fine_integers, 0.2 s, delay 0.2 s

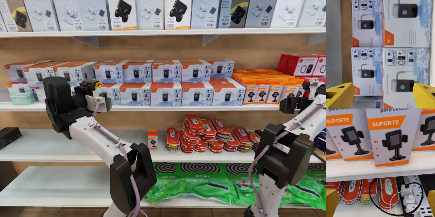R 269 -458 326, 94 -3 -35, -5 -100 -6, 93. L 263 325 382, 91 -41 3, 3 -1 -100, 62. Camera -318 74 568, 92 1 -39, 1 -100 0
26935,-45830,32588,-25661,1150,-17790,9254,26328,32473,38212,-9559,14902,-15280,6217

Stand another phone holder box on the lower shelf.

26779,-44733,34408,-25445,205,-18339,9399,26325,32468,38229,-9557,14894,-15271,6110
